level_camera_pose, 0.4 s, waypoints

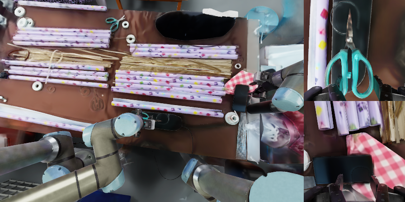R 519 715 175, 0 100 1, 26 -1 97, 53. L -104 716 -10, 0 100 0, -6 0 -100, 56. Camera 820, -5 99 15, 100 5 0
R630679294500600501526499597053 L474679248500600500494500400056

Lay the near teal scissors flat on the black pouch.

R632690338500600500550500586052 L474679247500600500494500400016
